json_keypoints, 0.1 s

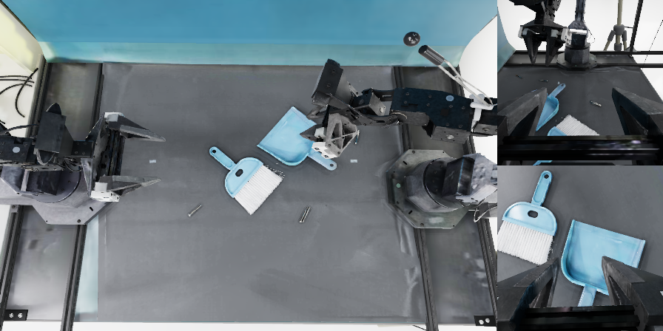R 106 -117 186, 16 58 -80, 94 -35 -7, 41. L -5 175 290, -1 -100 -5, -100 1 2, 67. Camera -159 14 815, 26 -1 -96, 1 -100 1
{"right": {"points": [87.1, -187.2, 281.5, 77.7, -106.8, 187.9, 134.5, -127.8, 183.8]}, "left": {"points": [-4.3, 294.5, 295.8, -49.0, 175.0, 290.7, 38.3, 174.3, 289.0]}}

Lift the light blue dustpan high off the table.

{"right": {"points": [135.6, -159.8, 269.5, 119.8, -102.9, 160.8, 172.0, -132.1, 154.6]}, "left": {"points": [-4.3, 294.5, 295.9, -49.0, 175.0, 290.8, 38.3, 174.3, 289.2]}}
